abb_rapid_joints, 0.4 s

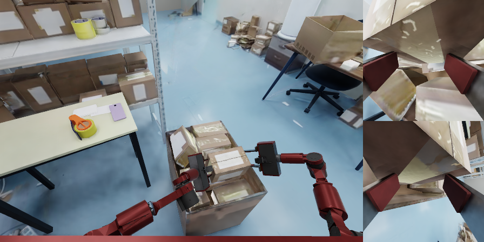R joints 124 -72 -78 -40 64 79 -155, 604 -346 -71, 37 73 -57, 69 19 70, 69. L joints -97 -118 142 -57 32 40 18, 552 -130 -76, 57 -47 -67, -81 -21 -54, 69. Torso joints 556. Base. Head 0 45. Camera 93 -1 717, 71 0 -71, 0 -100 0
T_ROB_R: MoveAbsJ [124.4,-71.7,-77.5,-40.2,63.8,79.3,-155.3], vmax, fine, tool0;
T_ROB_R: g_MoveTo 68.6;
T_ROB_L: MoveAbsJ [-97.2,-117.5,142.3,-57.4,31.5,39.6,18.0], vmax, fine, tool0;
T_ROB_L: g_MoveTo 69.1;
Set_torso [556.4];
Set_base [0.0,0.0,0.0];
Set_head [0.0,44.8];

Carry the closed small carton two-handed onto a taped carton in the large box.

T_ROB_R: MoveAbsJ [125.4,-70.6,-82.1,-34.9,68.2,76.2,-158.3], vmax, fine, tool0;
T_ROB_R: g_MoveTo 69.1;
T_ROB_L: MoveAbsJ [-97.0,-118.3,140.5,-52.9,34.4,35.6,16.2], vmax, fine, tool0;
Set_base [0.0,0.3,0.0];
Set_head [0.0,44.7];
